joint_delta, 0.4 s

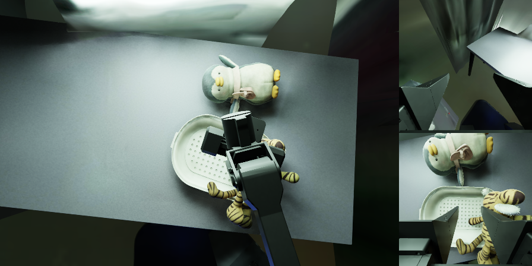R joints -30 99 88 -62 11 30, 316 -469 155, 16 -31 -94, -88 -47 1, 42. L joints 0 70 74 -44 1 1, 356 246 280, 77 -2 -64, -3 -100 0, 86. Camera 360 -332 852, 7 -11 -99, -69 -72 4

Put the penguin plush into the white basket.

R457741723469448415501
